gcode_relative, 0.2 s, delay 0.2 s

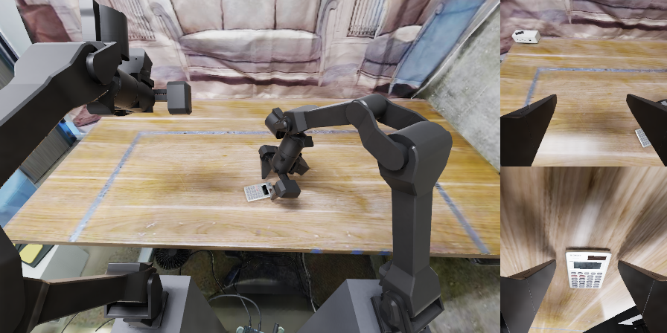R 322 -9 20, -10 33 -94, -96 -29 0, 79. L 348 253 278, 75 1 -66, 2 -100 1, 86. Camera -97 27 547, 69 3 -72, 2 -100 -2

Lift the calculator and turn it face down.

T1 G91 G1 X0.0 Y0.2 Z0.3 A0.0 B0.0 C0.0 S78.0
T2 G91 G1 X0.0 Y0.0 Z0.0 A0.0 B0.0 C0.0 S86.0
